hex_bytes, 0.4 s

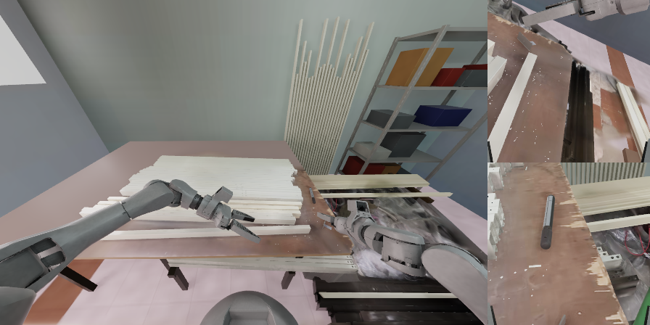R 424 569 407, 16 67 73, 98 0 -21, 119. L 42 520 319, 87 47 -13, 8 -41 -91, 118. Base. Camera 652, 0 54 84, 100 0 0

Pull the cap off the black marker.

8008008008008008000288008008008008008000388F7819804
